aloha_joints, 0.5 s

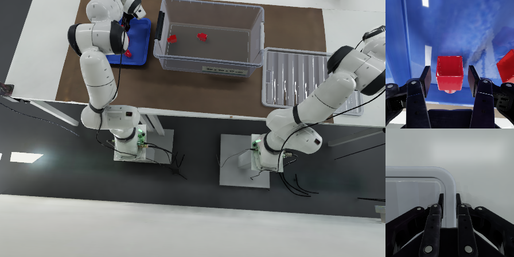R joints -34 35 -17 -94 29 137 -64, 521 -928 20, 26 0 -97, -2 -100 0, 21. L joints 0 32 -5 -95 34 116 57, 645 522 26, -12 46 -88, -97 -24 0, 52. Camera -277 30 1180, 26 1 -97, 8 -100 1
[-0.002, 0.555, -0.090, -1.663, 0.587, 2.031, 1.001, 0.58, -0.593, 0.609, -0.294, -1.648, 0.504, 2.385, -1.115, 0.23]

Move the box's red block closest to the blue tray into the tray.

[-0.024, 0.452, -0.116, -1.627, 0.532, 1.895, 1.030, 0.83, -0.593, 0.609, -0.294, -1.648, 0.504, 2.385, -1.115, 0.00]
